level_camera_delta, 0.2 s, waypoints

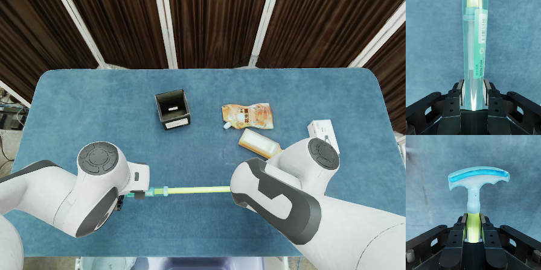R 149 759 137, -25 97 -2, 3 -2 -100, 16. L -248 754 124, -18 98 -3, 5 -2 -100, 26. Camera 838, 0 93 38, 100 0 0

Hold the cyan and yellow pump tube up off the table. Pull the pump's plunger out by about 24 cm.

R510492484502500502484 L478497483502502499474
